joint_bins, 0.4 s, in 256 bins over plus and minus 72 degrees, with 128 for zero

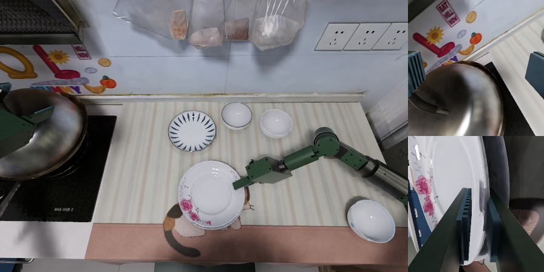R joints -30 50 25 -103 106 66 36, 382 -113 38, -18 74 -65, 18 -63 -76, 11. L joints -13 56 -47 -124 -73 123 -39, 456 365 372, 79 -3 -61, -34 -85 -41, 86. Camera 183 -15 718, 49 2 -87, 2 -100 -1

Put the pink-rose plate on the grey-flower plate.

129 129 128 128 127 128 129 51 128 128 128 128 128 128 128 255
